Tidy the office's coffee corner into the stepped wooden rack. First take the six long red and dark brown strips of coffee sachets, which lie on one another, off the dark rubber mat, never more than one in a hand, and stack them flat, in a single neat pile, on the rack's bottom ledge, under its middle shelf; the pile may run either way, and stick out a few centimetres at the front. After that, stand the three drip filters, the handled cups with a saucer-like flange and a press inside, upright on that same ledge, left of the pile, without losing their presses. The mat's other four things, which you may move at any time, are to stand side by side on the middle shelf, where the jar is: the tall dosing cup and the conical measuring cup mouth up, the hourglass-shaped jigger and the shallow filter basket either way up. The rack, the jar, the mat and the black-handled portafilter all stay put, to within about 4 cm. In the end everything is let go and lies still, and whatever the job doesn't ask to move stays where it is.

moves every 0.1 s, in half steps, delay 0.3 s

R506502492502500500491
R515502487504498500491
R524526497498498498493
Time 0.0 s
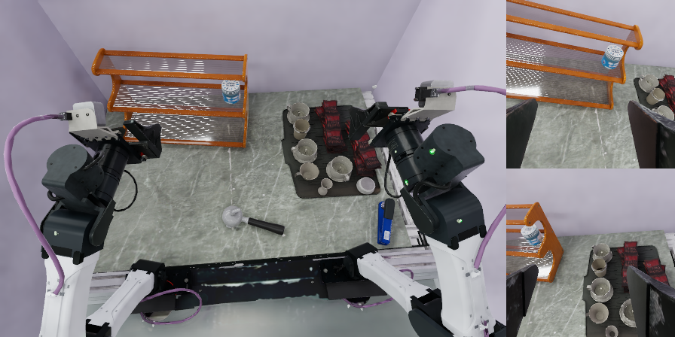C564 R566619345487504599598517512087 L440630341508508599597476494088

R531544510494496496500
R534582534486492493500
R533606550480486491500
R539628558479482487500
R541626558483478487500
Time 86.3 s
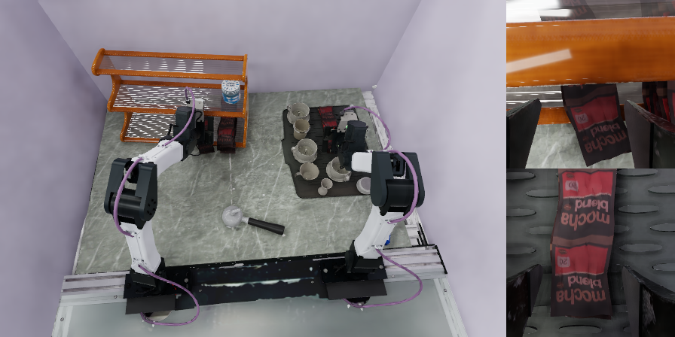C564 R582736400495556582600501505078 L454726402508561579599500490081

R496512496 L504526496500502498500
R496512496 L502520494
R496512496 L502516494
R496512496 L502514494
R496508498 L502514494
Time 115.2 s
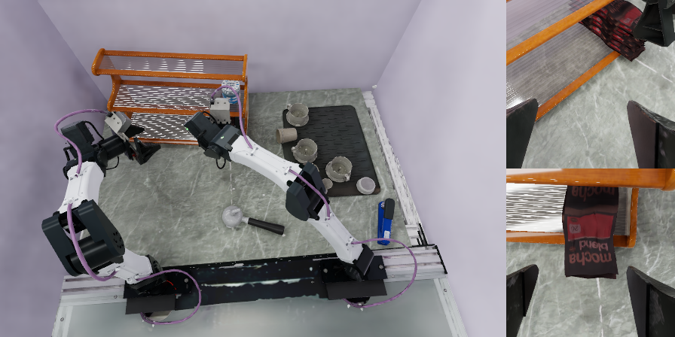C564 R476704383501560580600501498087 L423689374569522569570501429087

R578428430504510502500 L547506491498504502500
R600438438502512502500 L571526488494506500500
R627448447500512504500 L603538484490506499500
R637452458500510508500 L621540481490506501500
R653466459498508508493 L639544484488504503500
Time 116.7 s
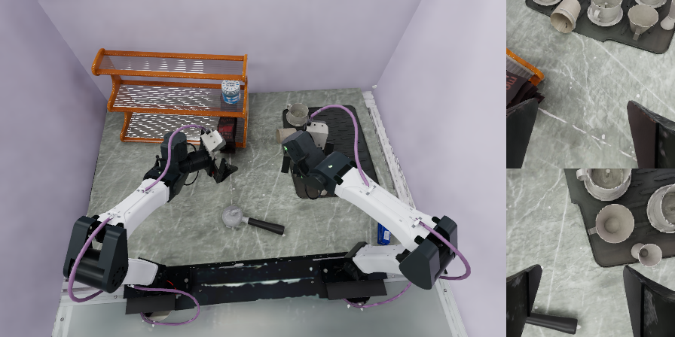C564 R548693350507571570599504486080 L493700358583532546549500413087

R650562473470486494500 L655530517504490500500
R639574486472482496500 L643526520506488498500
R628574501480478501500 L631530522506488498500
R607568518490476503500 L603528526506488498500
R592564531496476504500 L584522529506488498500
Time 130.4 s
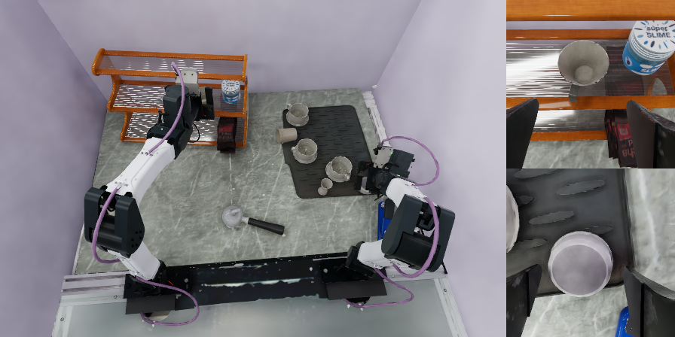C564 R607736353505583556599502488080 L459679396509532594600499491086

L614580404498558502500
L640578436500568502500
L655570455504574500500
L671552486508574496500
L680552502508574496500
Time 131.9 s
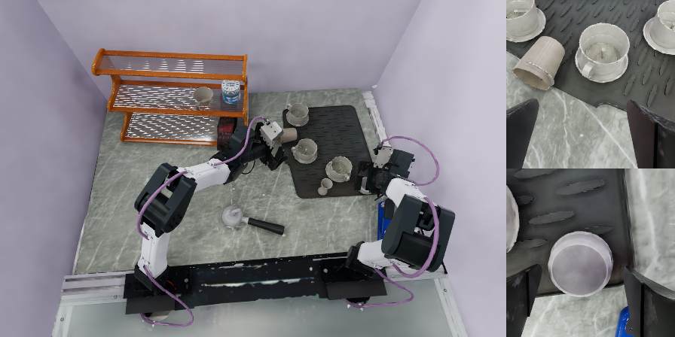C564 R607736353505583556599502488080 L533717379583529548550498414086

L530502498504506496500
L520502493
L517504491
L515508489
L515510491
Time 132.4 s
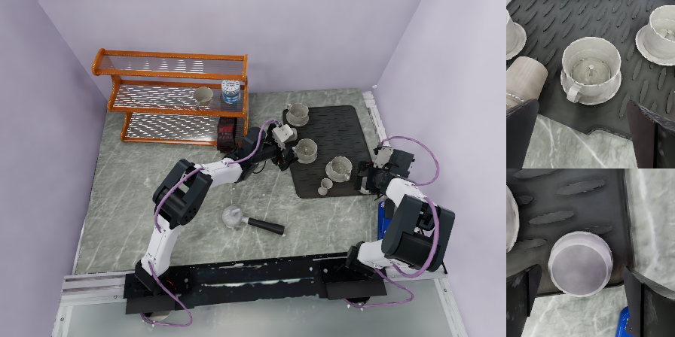C564 R607736353505583556599502488080 L539718381585525546548500412086

L515510489
L513510491
L508506492
L504500496
L500498502
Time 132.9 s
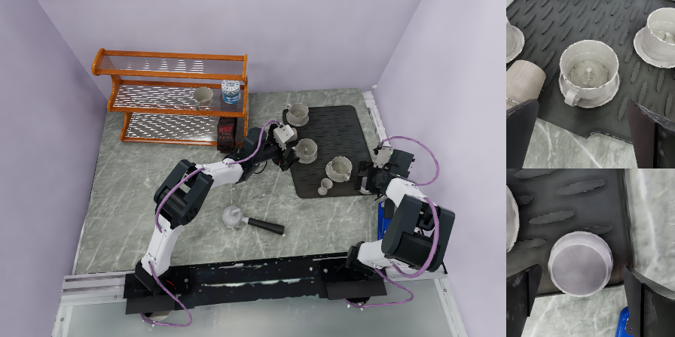C564 R607736353505583556599502488080 L540719380586525545546500411086

hold
hold
hold
hold
hold
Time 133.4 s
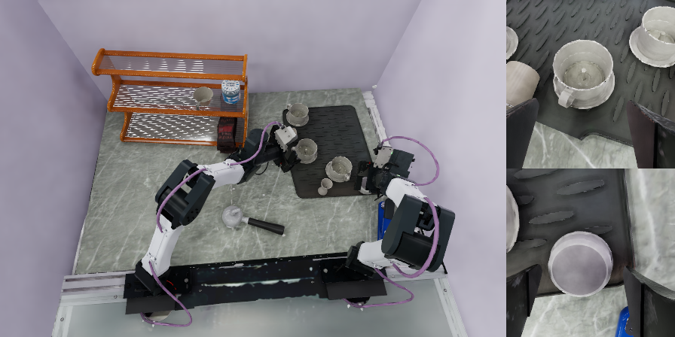C564 R607736353505583556599502488080 L541719380586525544546500411086

L502508502
L504514504
L514522509498500502500
L523528513
L535534518
L543540517
L547546517
L547550517
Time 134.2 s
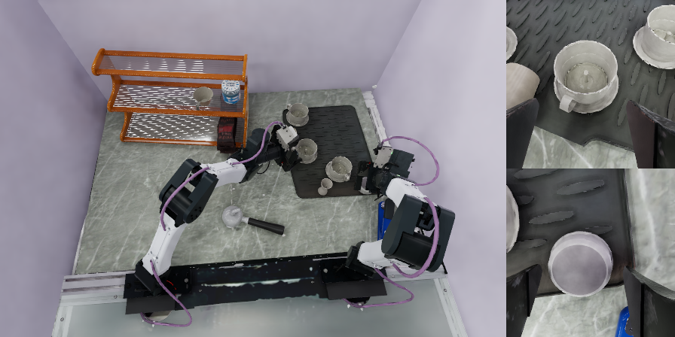C564 R607736353505583556599502488080 L544722383586525544546500411086

L539544518496496504500
L531540518496494504500
L523530515496492504500
L519522515496492504500
L510516509494492504500
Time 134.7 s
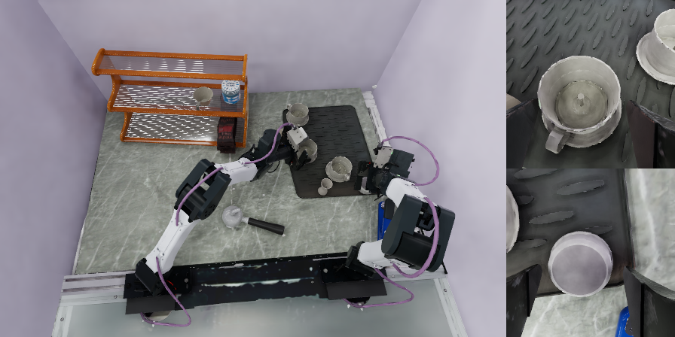C564 R607736353505583556599502488080 L554729386588523542543501410086

L502514504494494504500
L496514502494494504500
L494514502494494504500
L494514502494494504500
L494514502494494504500
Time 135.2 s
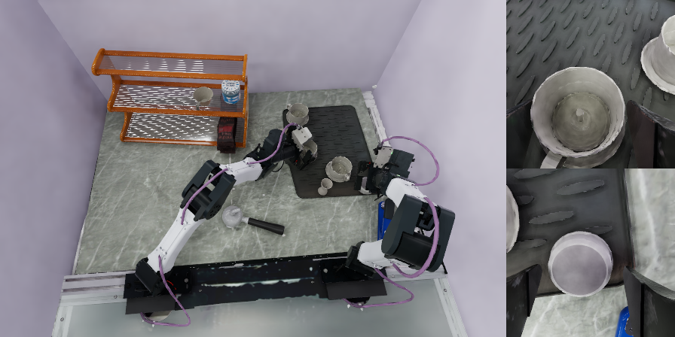C564 R607736353505583556599502488080 L557730387587523543544501410086

L496512502494494504500
L496510502496496502500
L498506500
hold
hold
hold
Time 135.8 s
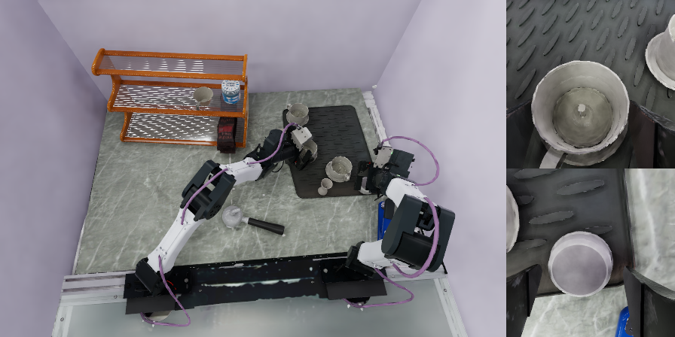C564 R607736353505583556599502488080 L556731388586526544546500411086

R500500500500500500465 L502500498500500500472
R500500500500500500465 L502500498500500500472
R500500500500500500475 L502500498500500500480
R500500498500500500485 L500500500500500500484
R502484502502500498485 L502470500504500496484
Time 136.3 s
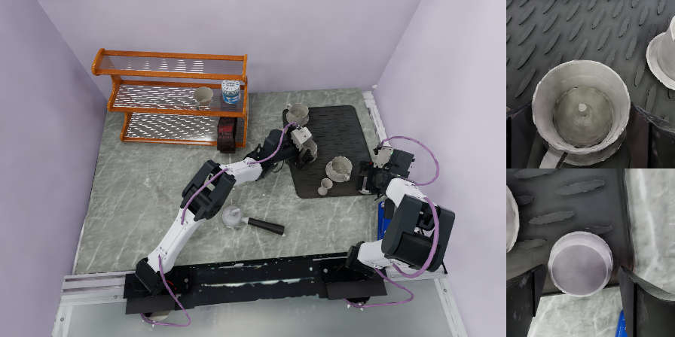C564 R607736353505583556599502488061 L556731388586526545546500411075

R502468504506500496485 L504440502506500494484
R502452504506500496490 L502424502506500494490
R500440502 L498408500506500494490
R498430498 L482394491506498494490
R497430490 L469380482506496494490
R493422482492500504490 L442366469508492492490
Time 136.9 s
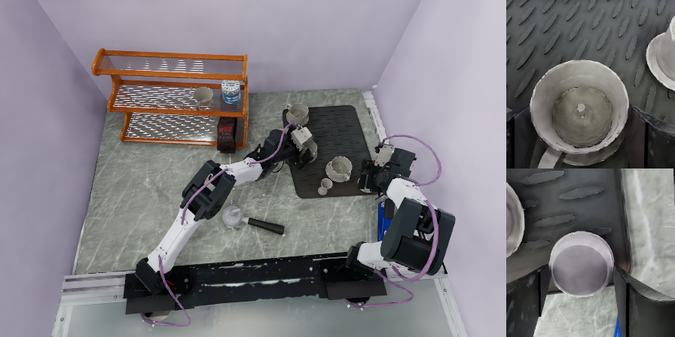C564 R607731355506581559599501488061 L556731388586526544546500411075

R491416479490500503490 L424356462511488491490
R487418477488500505490 L395360452513484489490
R481428477486498505490 L375364449515480487490
R461450478484492505490 L357374442517476485490
R445466483484486505490 L347378445519472483490
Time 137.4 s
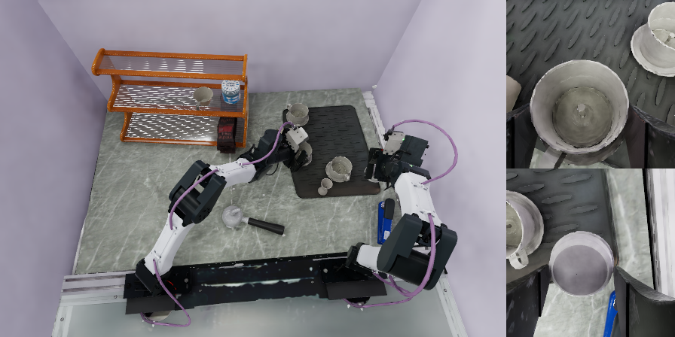C564 R608712357507579561599500489061 L543721376582533546550497413075

R416488493486478505490 L345382445521472483490
R400502502488472503490 L349386443521472483490
R373520511490464501490 L349390451519470485490
R357532516492456502490 L346400457517466487490
R345538517492452502490 L339412471515458491490
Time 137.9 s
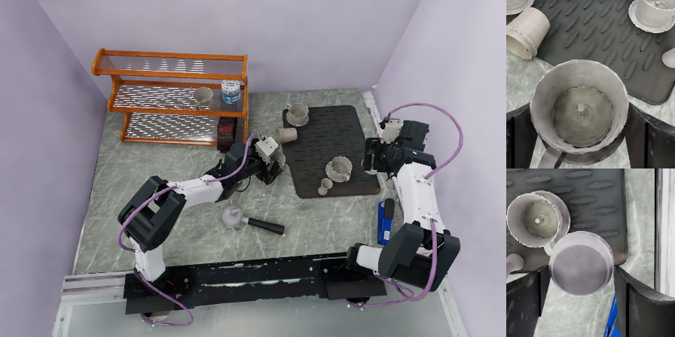C564 R594705359497581558600501504061 L514710361575531558562498421075

R343540519494448500490 L333432478508452494490
R344538523498450500490 L332464498502446498490
R344532527500452500490 L333492514494442502490
R352530537504458500490 L342516537492444504490
R355532546506462502490 L351530549492446504490
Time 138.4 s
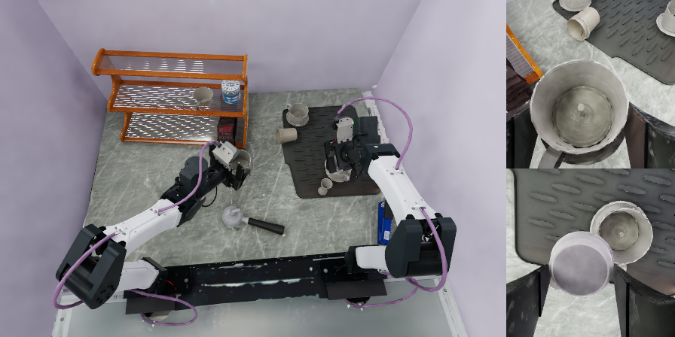C564 R565711360478584549593502537061 L488695355561523576578500437075

R371540551508472502490 L370540567496456502490
R385546551508478502490 L387548578498464500490
R407540549508486504490 L408560593502472500490
R423532548508490504490 L426550604510480499490
R446516541508496504490 L442524609520486497490
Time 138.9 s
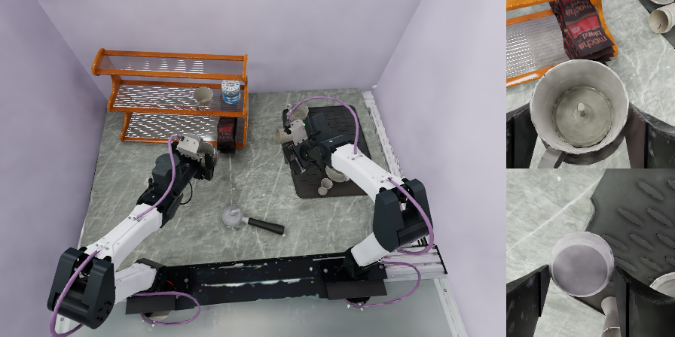C564 R537720366466585540579503561061 L460701365532531590594499466075

R460506534508498504490 L451494615528490496490
R477500523506500502490 L460466610534494496490
R489500515 L468456598536498496490
R495500510 L478452575532500498490
R498502508 L483452557528502500490
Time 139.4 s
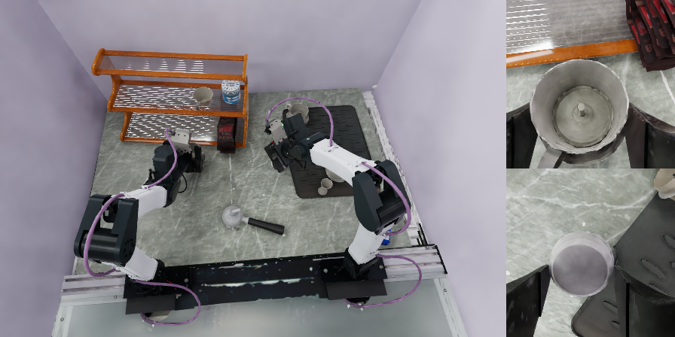C564 R527725371462583540575502566061 L447722381519539590598498481075

R500504506 L492450540524504499490
R498504506 L494446530524504501490
R498504506 L497448524522504501490
R498502504 L497452520520504501490
L497456520518504501490
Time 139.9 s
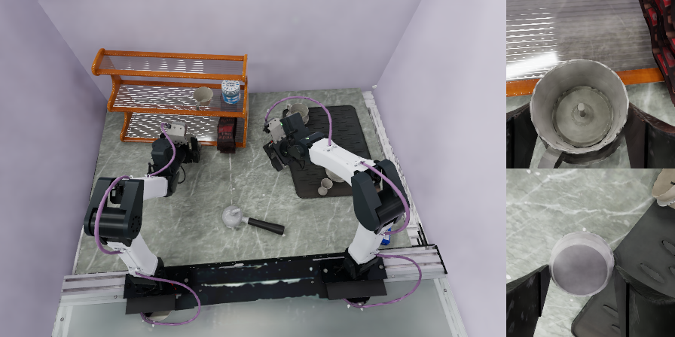C564 R526725372462583541575502566061 L444722389517533593598498483075

L497456518518504501490
L497460518516504501490
L497466514514502501490
L500476508508502500490
L500488502
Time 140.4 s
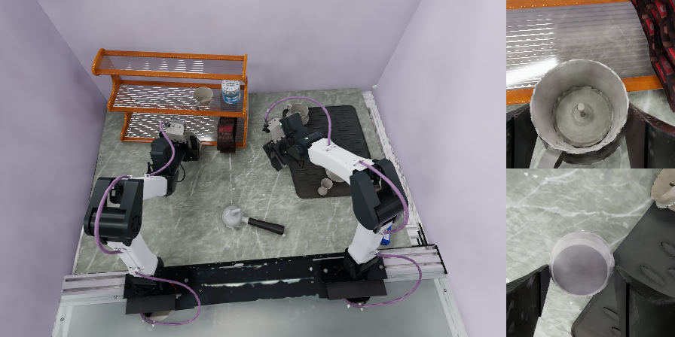C564 R526725372463583541575502566061 L444719390518529594598498482075

L500494498
L498496498
hold
hold
hold
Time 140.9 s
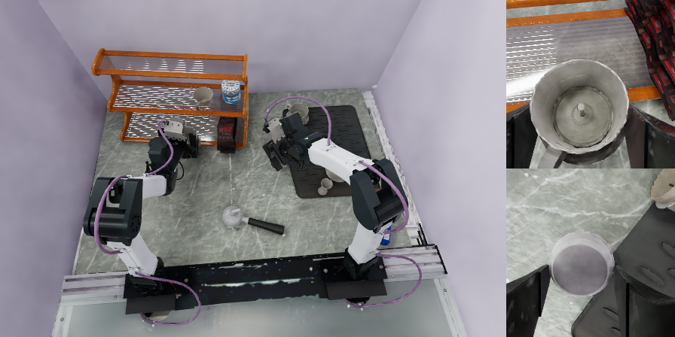C564 R526725372462583541575502566061 L444716391519526595598499480075

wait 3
L500504498
L500506498
L500506498
L500506498
hold
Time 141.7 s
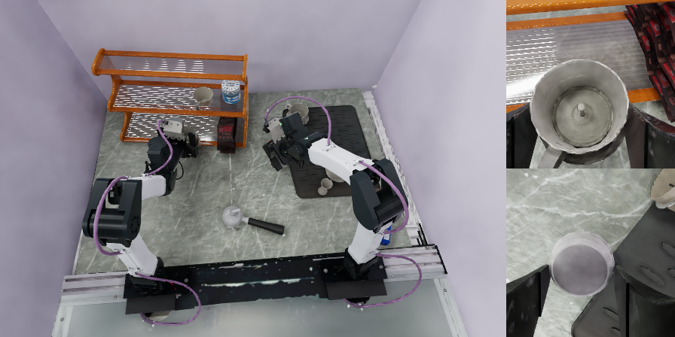C564 R526725372462583541575502566061 L444716391519525595598499480075

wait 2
R502508500 L502508504
R502516500 L501514510
R500530500 L505520522
R502544498 L508524537
R504560494 L511536553
R507576488494500498490 L510542563
R509576486494500498490 L514544569
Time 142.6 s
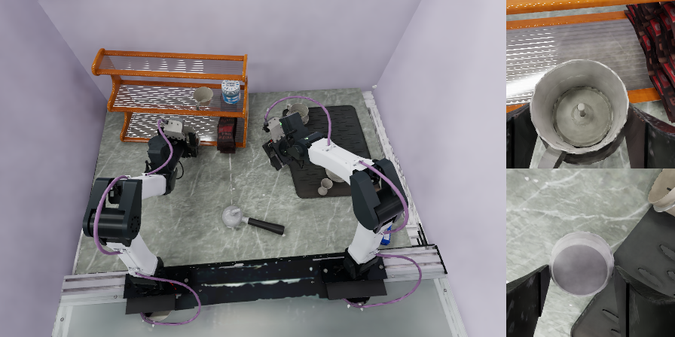C564 R525725374461581543575501566061 L444717394519526595598499480075

R507568488 L518542571
R507550490 L518538563
R504538492 L517538553
R507530490 L514536541
R507530488 L510534533
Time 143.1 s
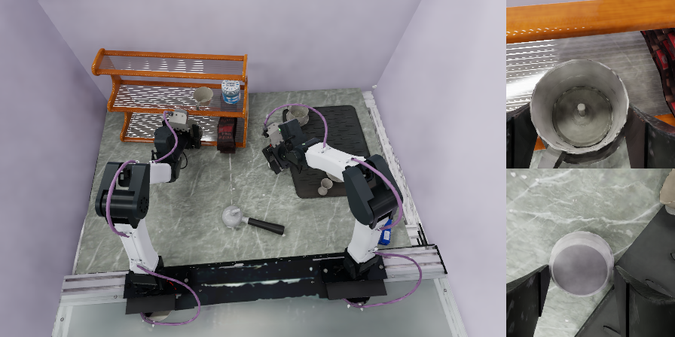C564 R525733373462582542575501566061 L445722406519526595598499480075

R509532484494500498490 L509530521
R511532483492500498490 L507526510
R511532483492500496490 L508524502
R511532481492500496490 L506524500
R511530483492500496490 L506524500
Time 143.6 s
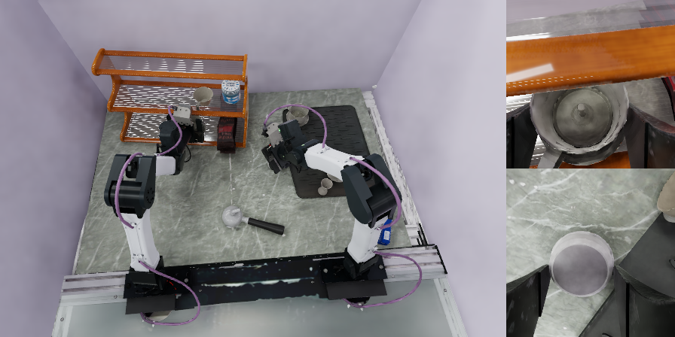C564 R525733375461581544575501566061 L446724412519525595598500480075

R507520488 L506522500
R502506496 L504514502
hold
L500496502
hold
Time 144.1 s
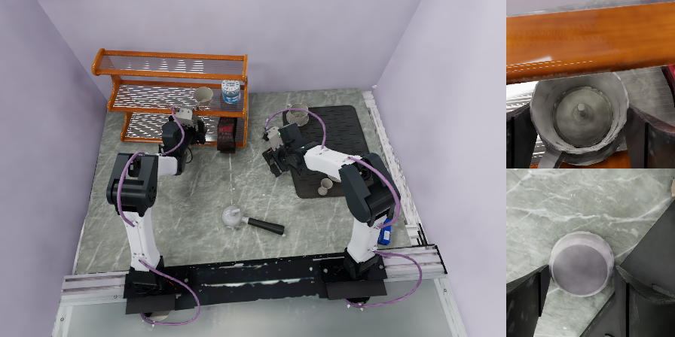C564 R526737372462583542575501566061 L447727412519527595598500481075

hold
R502502500500500500520 L500498500502500500514
R500502500500500500520 L500498502502500500514
R502502500500500500518 L500500500502500500513
R506502502 L500506496
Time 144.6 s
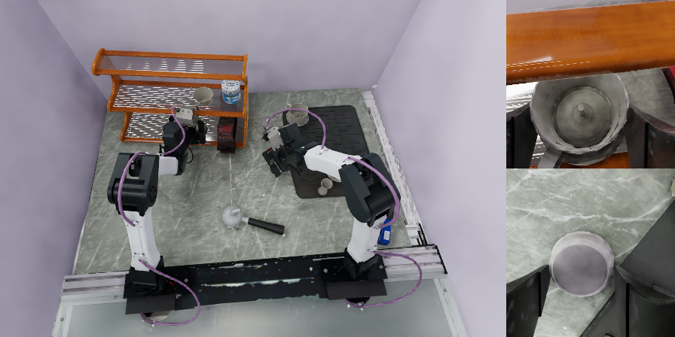C564 R526737372462583541576502566062 L447727412518526595598500481075

R506484506504502500500 L499492490498500500500
R506466508508502502500 L497472488502500500500
R506448506508502502500 L495466476
R508432506508502502500 L494460464
R514408499506504502500 L490458439
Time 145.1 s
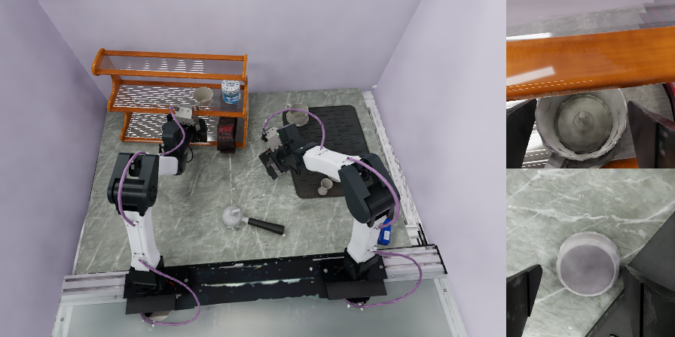C564 R525737371461583541575503566080 L447724413518523596598500481087

R521388491506504502500 L484462425
R537370478506510502508 L484462405496500502500
R550358467506514502508 L482458397
R573360448504522502506 L491450385496506502493
R590370431502528500500 L499448378496508502493
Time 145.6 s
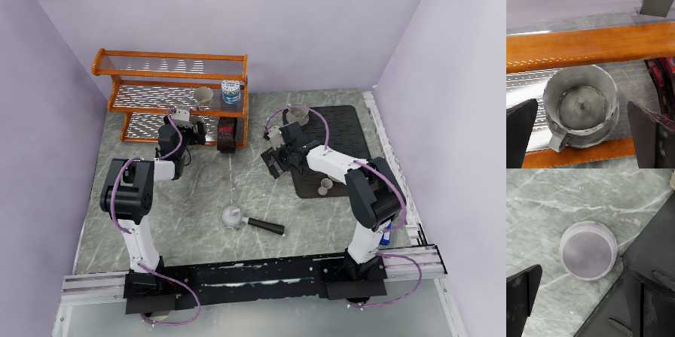C564 R527729369462583542576502565082 L447718404518522596598500481087

R612396430496538500500 L518452371490514503494
R628426431490548497500 L534460366486520503500
R641466454484556497500 L562472371482526505500
R644492472482562495500 L587488377476532507500
R645512490484564497500 L612528396467538508500
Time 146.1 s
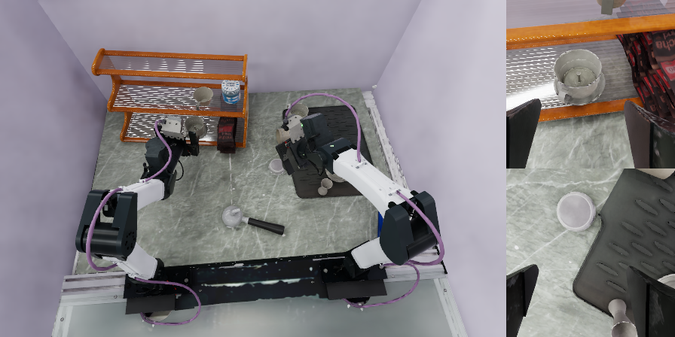C564 R542705362467578553585500553087 L446701385520517596598501479081

R642518502488564497500 L621560411461538512500
R628512507496556500500 L630582437461538514500
R614504509504550502500 L637578456467536514500
R588510503504536502500 L640574476475532513500
R570514498504526500500 L641578482481530511500
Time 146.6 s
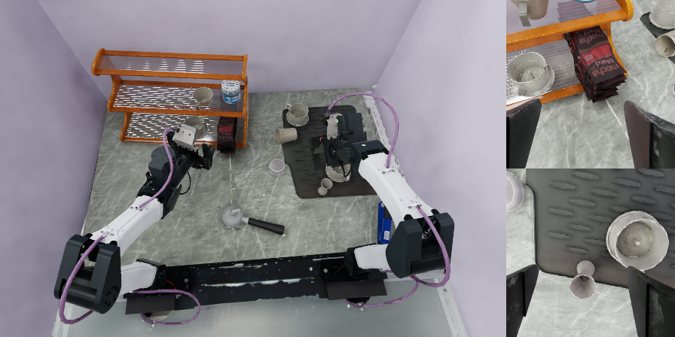C564 R571708363492583555599501513087 L472696367544525586589500454081

R544510501504516500500 L631588482485526511500
R526506504506508500500 L625588481490522507500
R512498507506504500500 L607578486496516504500
R506494506 L595566489500510500500
R502490506 L572550498502506498500
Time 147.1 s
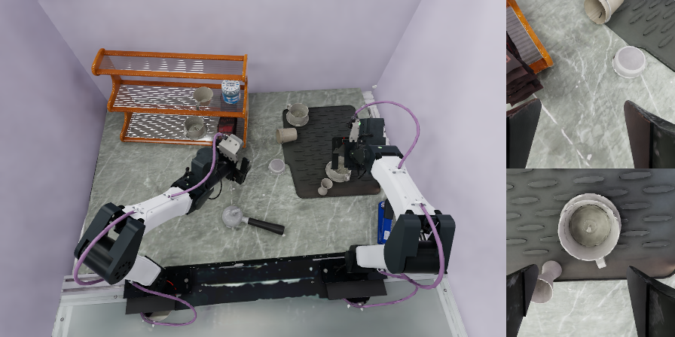C564 R582713362499584554600501499087 L498711363559537572578499437081

R502490504 L558538505
R502490502 L537520512504500496500
R502492500 L523506517504498496500
R502492500 L509500513
R502492500 L504500508
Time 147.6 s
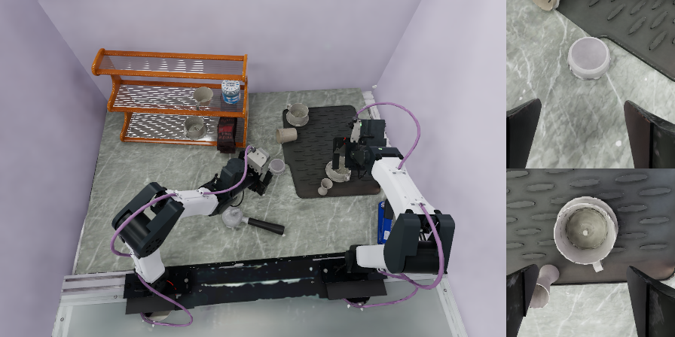C564 R583713363500583555600501499087 L514724361563539567573499431081

R502492500 L500504502
R500492500 L496508500
R500492500 L496510500
R500492500 L496512498
R500492500 L496512498
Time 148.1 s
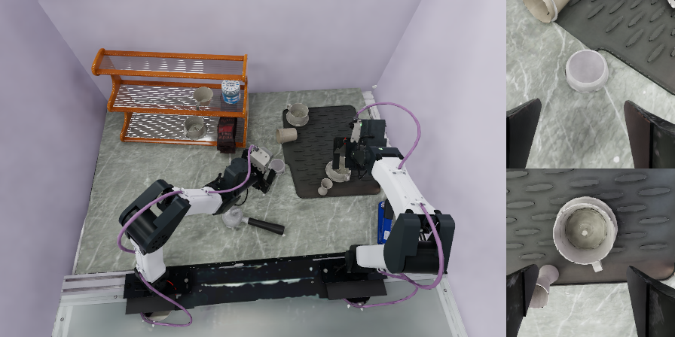C564 R583713363500583555600501499087 L516722363564536568573499432081

R500492500 L496510498
R500494500 L498506498
L498504498
L498504498
L498504498
L498504498
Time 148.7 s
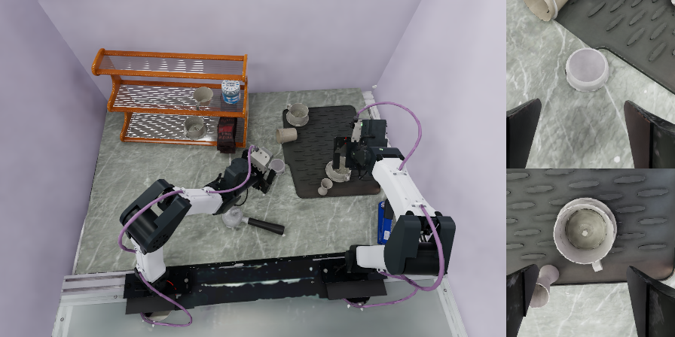C564 R583712363500583556600501499087 L516723363563536568573499432081

L498504498
L498504498
hold
hold
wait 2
R498508502 L502506502
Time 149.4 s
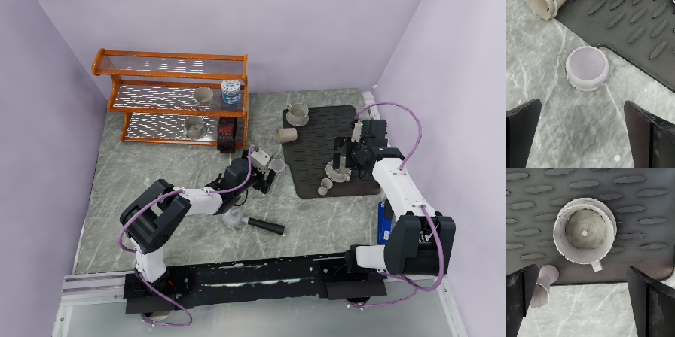C564 R583712363500583556600501498087 L515724362563538568573499432081

R498514506 L506512504
R497530510 L513520513
R499548514 L521524519
R497570520498500500500 L532520532
R497588520 L540518538504502496500
R497588522 L548516543506502494500
R497582524 L550516543506502494500
R497564524 L544516539506502494500
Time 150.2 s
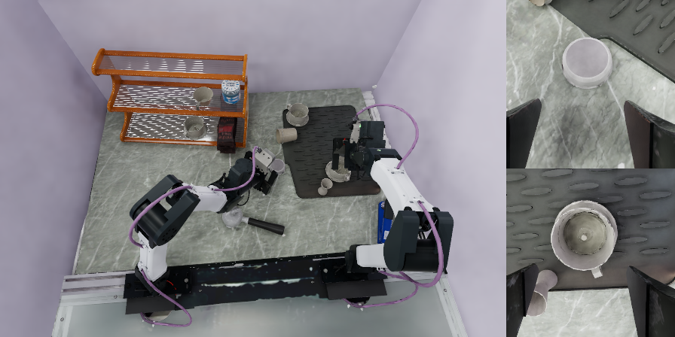C564 R583720364500584554600501498087 L519732366562541567574499432081

R497552524506498500500 L540512534506502494500
R497536518506500500500 L532502530508500494500
R497528512 L531494526508500492500
R496524506 L521492517506500494500
R496522502 L515492511504502496500
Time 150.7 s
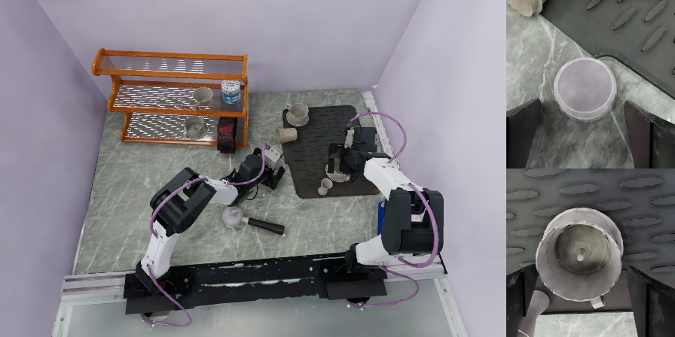C564 R583729367500584555600501498087 L525737373562540567573499432081

R496524498 L508492506
R496524496 L508492504
R496526494 L506494504
R496522494 L506494504
R496512498 L504494504
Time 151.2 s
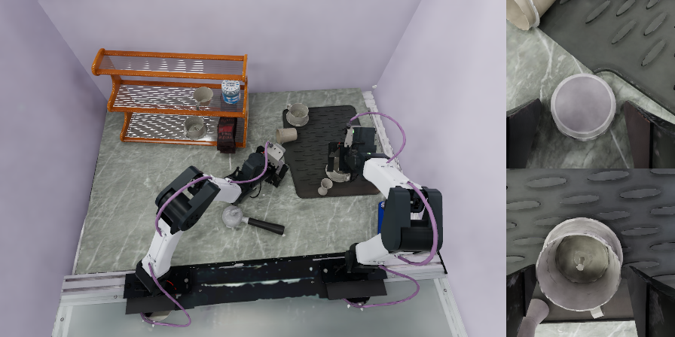C564 R583729368500583556600501498087 L527737374563539567573499432081

R498502502 L504494502
R498498504 L504496502
L502496502
L502496502
L502496500
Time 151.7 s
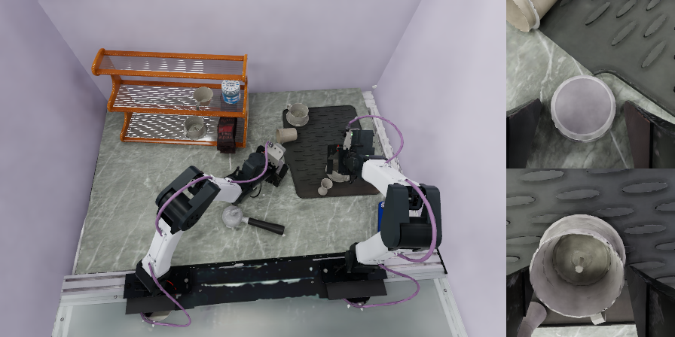C564 R583732368500583556600501498087 L527737374563539567573499432081

hold
hold
hold
R500500498500500500471 L500500500500500500465
R500502498500500500471 L500500500500500500465
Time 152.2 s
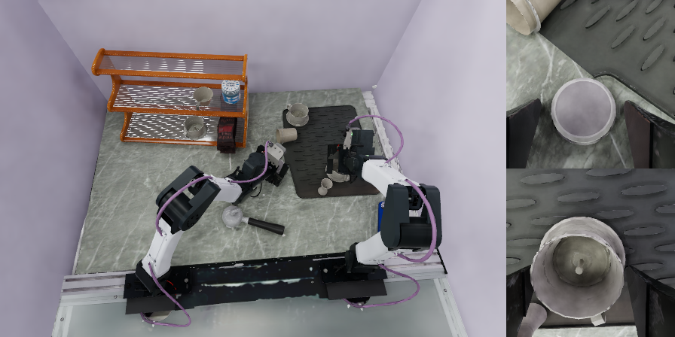C564 R583732368500583556600501498087 L527736374563538568573499432081

R500500498500500500478 L500500498500500500474
R502500498500500500485 L500500498500500500484
R502490500502498500485 L502474500504500496484
R502482502506498498485 L504448502506500494483
R498476502506498498490 L504432502506500494490
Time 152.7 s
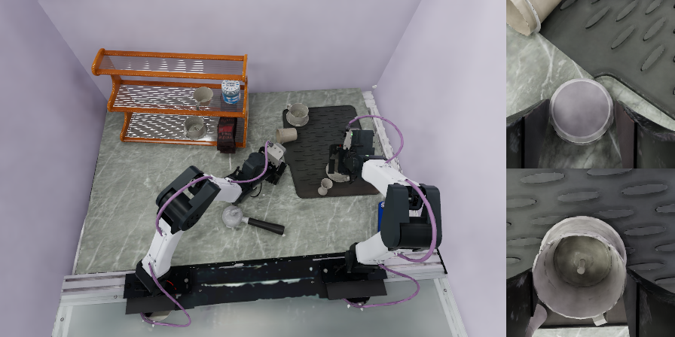C564 R583732368500583556600502498075 L527736374563537568573499432062

R498468502506498500490 L504418502506500494490
R496466504502496500490 L500398500506500494490
R494462506500494500490 L498388500504500496490
R477454517500484500490 L484376497502496498490
R462442528502474500490 L472370496500494498490
R437436542506458500490 L446366495500490500490
R415440547506444500490 L426362496500484500490
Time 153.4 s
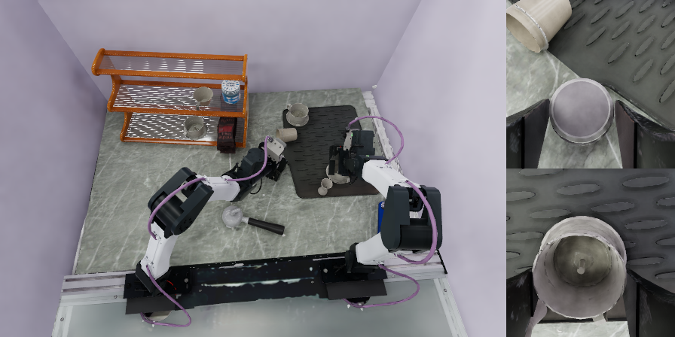C564 R583731366499585553600501499075 L527722374564534569573499432062

R393458544504428500490 L400364496498478502490
R382472537502418502490 L378368497496472504490
R374478525502410502490 L358384498494468504490
R371476515504406502490 L348398497492464506490
R370470502506404504490 L338424503490462505490
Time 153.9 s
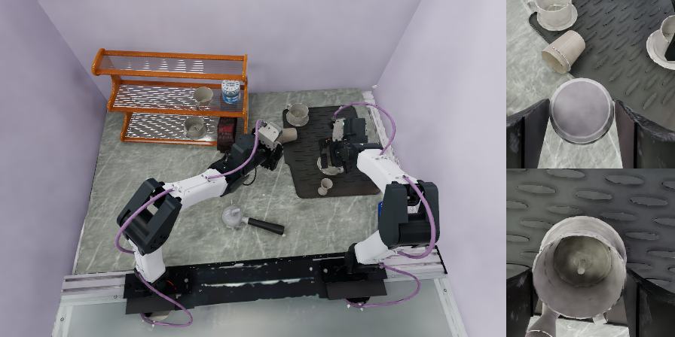C564 R568725373482584550595501532075 L516695374560531574578500437062

R370466492506402504490 L331442506488458505490
R367468486506404506490 L327472516486456505490
R365470482504406506490 L324496524486454505490
R365472482504414506490 L326512534488454505490
R369472484502420506490 L325522540490454503490
